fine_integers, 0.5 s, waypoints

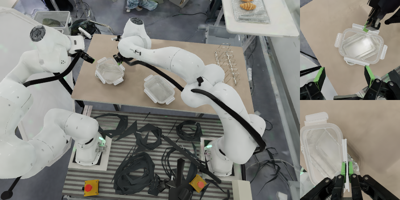R 476 274 95, -6 40 -92, 61 -71 -35, 3. L 394 422 237, 46 -17 -87, -53 -84 -11, 81. Camera -230 25 991, 45 3 -89, 8 -100 1
47617,27443,9463,-25831,-8946,-994,320,39352,42174,23719,28784,-8796,7822,8080

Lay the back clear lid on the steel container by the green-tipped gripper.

47702,27348,8347,-26607,-9259,-1508,1697,39380,42186,23778,28792,-8798,7809,8080
